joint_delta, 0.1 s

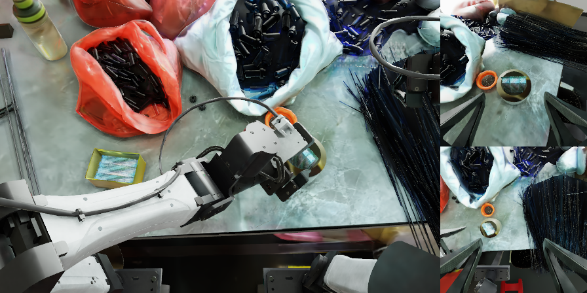R joints -32 83 104 -86 -15 -29, 275 -331 325, 49 0 -87, 0 -100 1, 98. L joints -56 87 45 11 0 0, 243 -150 150, 48 -71 -51, -83 -56 0, 98. Camera -2 -4 697, 43 -2 -90, 0 -100 2

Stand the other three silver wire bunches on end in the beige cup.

L500490506497500500501
